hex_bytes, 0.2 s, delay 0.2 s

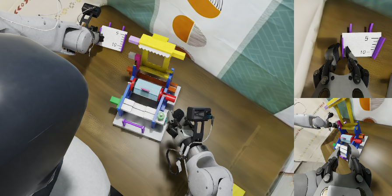R 80 875 259, -37 33 87, 84 51 16, 20. L -207 1068 664, 19 80 57, 95 -1 -30, 16. Camera 1105, 0 94 33, 100 0 0

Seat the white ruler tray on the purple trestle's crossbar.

800800800800800800D567FA8007FA8087F0801FFF
